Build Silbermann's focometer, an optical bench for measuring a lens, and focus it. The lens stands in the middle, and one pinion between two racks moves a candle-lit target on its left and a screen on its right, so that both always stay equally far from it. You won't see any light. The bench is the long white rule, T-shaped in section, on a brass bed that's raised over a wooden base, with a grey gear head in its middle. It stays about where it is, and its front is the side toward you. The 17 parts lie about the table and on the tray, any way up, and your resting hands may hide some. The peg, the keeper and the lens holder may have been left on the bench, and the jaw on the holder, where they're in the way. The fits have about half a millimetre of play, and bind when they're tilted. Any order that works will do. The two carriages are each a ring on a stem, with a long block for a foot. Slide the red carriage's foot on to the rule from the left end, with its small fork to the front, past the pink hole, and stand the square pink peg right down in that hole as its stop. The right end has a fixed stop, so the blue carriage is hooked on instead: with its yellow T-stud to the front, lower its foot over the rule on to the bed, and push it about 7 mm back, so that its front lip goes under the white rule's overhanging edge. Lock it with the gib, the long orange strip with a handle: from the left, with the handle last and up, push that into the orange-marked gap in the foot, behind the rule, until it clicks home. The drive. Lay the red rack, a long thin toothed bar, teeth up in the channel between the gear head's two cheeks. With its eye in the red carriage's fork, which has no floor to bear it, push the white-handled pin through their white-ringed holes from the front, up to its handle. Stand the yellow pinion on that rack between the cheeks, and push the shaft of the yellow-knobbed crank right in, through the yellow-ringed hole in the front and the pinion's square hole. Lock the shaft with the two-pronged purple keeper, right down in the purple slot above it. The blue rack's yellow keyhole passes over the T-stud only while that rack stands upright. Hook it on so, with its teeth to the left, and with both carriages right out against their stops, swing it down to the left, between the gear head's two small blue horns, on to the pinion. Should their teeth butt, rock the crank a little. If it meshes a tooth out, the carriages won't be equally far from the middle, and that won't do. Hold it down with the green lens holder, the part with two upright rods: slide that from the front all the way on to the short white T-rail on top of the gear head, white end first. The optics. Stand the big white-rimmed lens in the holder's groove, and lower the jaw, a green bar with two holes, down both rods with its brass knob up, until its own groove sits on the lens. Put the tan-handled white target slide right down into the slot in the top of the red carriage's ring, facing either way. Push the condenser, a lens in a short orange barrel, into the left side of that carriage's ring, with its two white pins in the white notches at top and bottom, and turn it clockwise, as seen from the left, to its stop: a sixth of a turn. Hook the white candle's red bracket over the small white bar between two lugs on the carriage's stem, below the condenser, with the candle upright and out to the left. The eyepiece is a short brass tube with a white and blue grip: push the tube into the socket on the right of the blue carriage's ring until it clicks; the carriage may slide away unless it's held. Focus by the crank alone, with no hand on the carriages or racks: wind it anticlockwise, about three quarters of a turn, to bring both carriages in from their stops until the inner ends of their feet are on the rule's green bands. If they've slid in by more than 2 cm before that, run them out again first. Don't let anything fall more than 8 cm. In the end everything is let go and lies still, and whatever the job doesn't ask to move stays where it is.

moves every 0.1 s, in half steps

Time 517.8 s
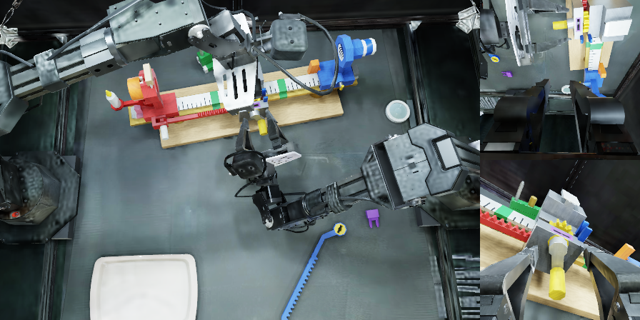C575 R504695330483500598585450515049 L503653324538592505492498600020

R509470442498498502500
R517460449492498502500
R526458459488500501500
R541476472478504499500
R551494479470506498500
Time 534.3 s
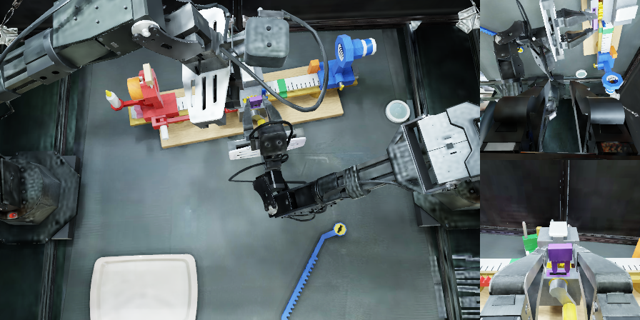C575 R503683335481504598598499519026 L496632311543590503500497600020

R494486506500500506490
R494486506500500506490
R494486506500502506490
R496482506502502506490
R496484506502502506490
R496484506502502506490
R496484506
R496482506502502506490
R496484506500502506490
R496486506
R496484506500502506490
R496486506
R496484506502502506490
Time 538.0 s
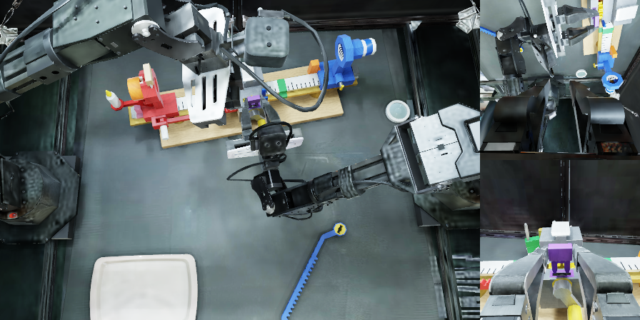C575 R502684336481502598598502519026 L496632311544590503500497600020

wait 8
R500502502
R500504504
R500510502
R500514500
R502512498
R500512498
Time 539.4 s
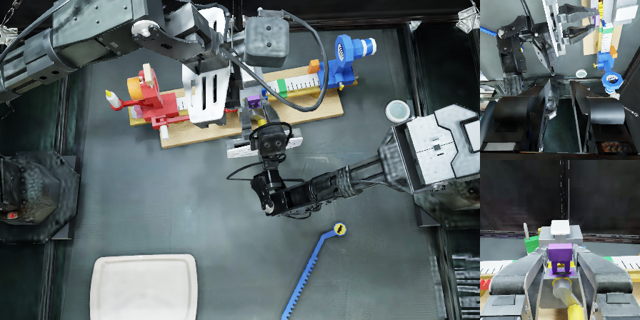C575 R502685336481501598598503519026 L496632311544590503500497600020

R498516496
R498516496
R500522498
R500526500
R500500500500500500490
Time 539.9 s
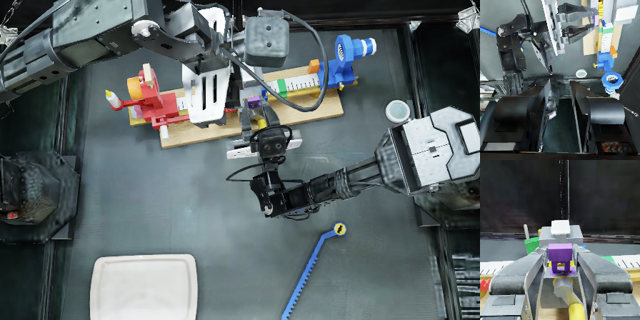C575 R502685336482499598598504518026 L496632311544590503500497600020

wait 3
R500496500500500500490
R498490502
R500488502498500502490
R500488502494500500490
R502488502490498495490
R502492502494498496490
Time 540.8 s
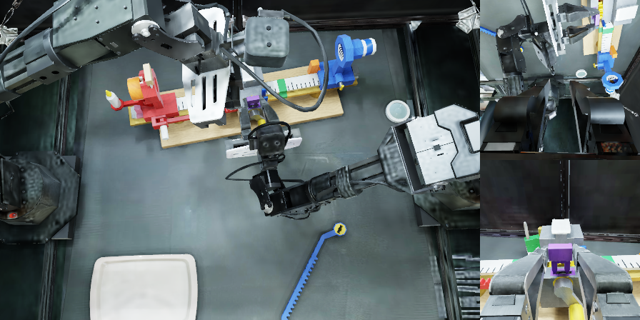C575 R502685336481503598598503519026 L496632311544590503500497600020

R502494500
R504496498
R504496498
R504496498
R504496498
R504496498
R504496498
R506496498
R504496498
R504496498
R504496498
R504496498
R504496498
R504496498
R504496498
R504496498
R502496498
R504496498
R502496498
R502496498
R504496498
R502496498
R502496498
R504496498
R502496498
R502496498
R504490496
R504484496
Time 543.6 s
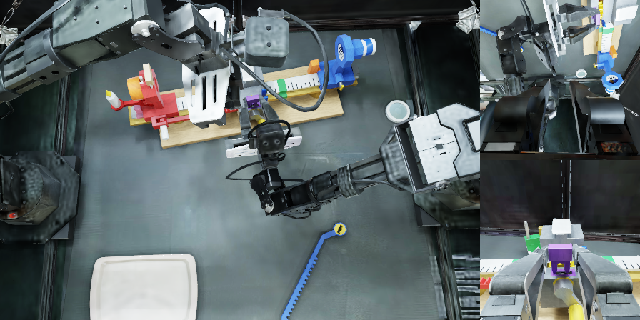C575 R502684337481503598598502519025 L496632311544590503500497600020

R504482496500500502490
R506488496
R506496498500500500490
R506496498
R504496498
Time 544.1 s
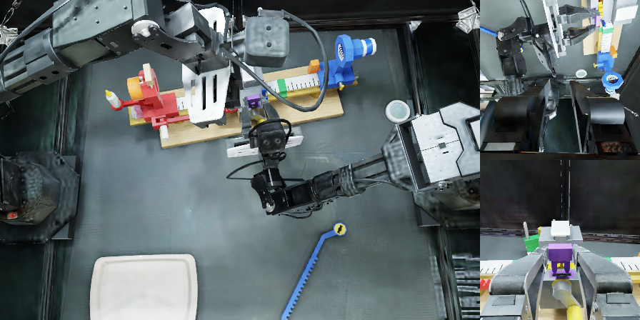C575 R502684337481503598598502519025 L496632311544590503500497600020

R504494498
R504494498
R504496498
R504496498
R504494498
R504494498
R504494498
R504494498
R504496498
R502494498
R502492498
R500496498
R502496498
R502496498
R502496498
R500496498
R500496498
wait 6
R498504498
R498508502
R500512498
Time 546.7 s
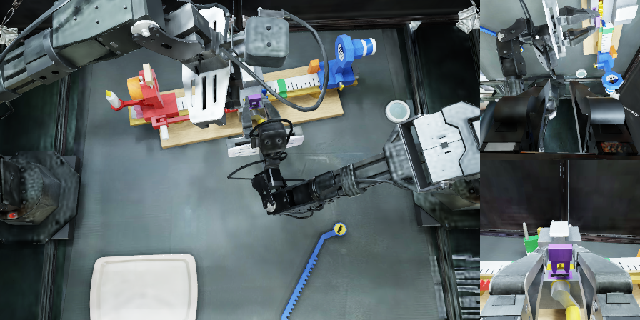C575 R503683337481503598598502519025 L496632311544590503500497600020

R500518496500498498490
R500518496
R498522496
R498526498
R498532500
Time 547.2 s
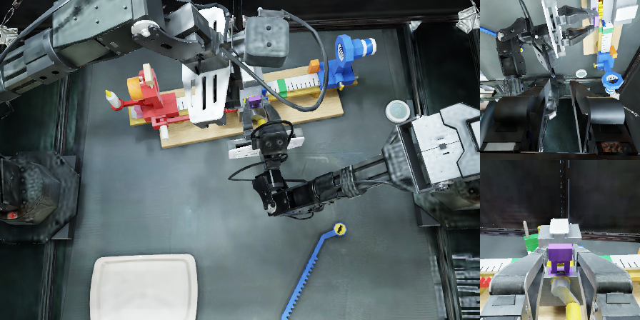C575 R503685336480503598598503519025 L496632311544590503500497600020

R496532500
R498532500
R498534498
R498532498
R498532498
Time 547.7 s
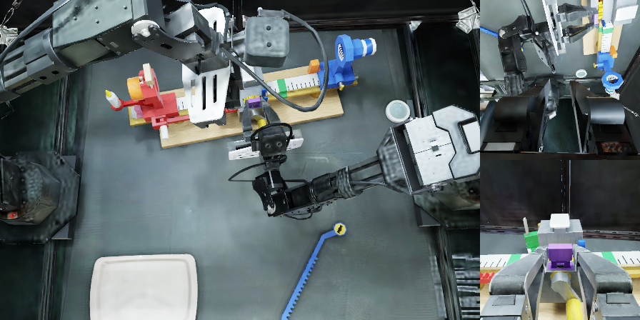C575 R502687336480502598598503520025 L496632311544590503500497600020

R500530498
R500522498
R500520498
R500520498
R500518498
R500518498
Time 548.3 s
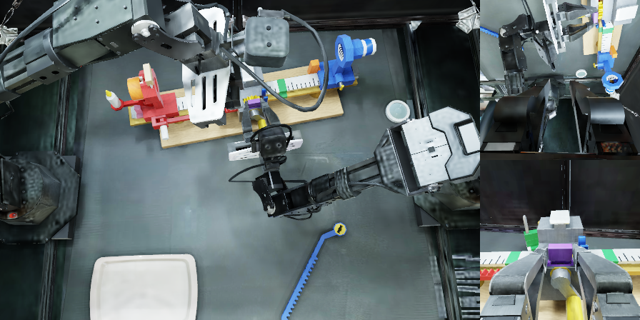C575 R502688336480502598598502520025 L496632311544590503500497600020

R500516498
R500514500
R500514498
R500514498
R500514498
R500514500
R500514498
R500514500
R500514498
R500510498
R500508498
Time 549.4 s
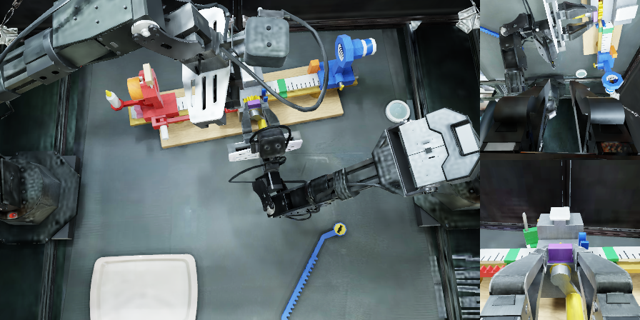C575 R502690336480503598598502520025 L496632311544590503500497600020

R500506498
R500504500
R500504498
R500504498
R500504500
R500504498
R500504498
R500504498
R500504500
hold
R500502498
R500500498
R500500498500500500514
R500500498500500500508
R500500498500500500505
hold
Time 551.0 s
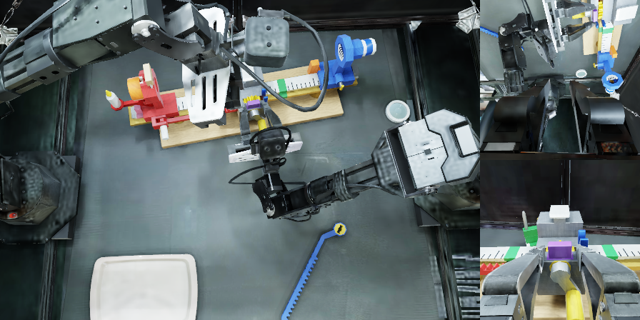C575 R502690336480503598598502520033 L496632311544590503500497600020

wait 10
R503496488 L501516510496488504500
R504496470500500502500 L503534522490476509500
R512490455494502504500 L505532528486466507509
R517486445490504505500 L506524532486460505509
R531490451480510505500 L504518534486458503510
